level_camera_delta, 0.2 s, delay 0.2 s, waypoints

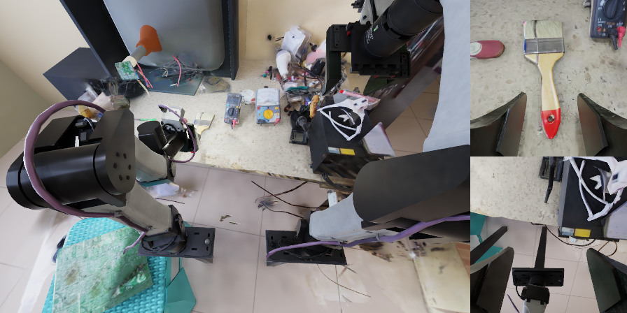R 238 244 342, 2 86 51, 100 0 -4, 87. L -174 499 435, 27 27 93, 96 -5 -26, 59. Camera 568, -2 83 56, 100 2 0

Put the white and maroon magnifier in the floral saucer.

R500500500500499501499 L499501502499500501501
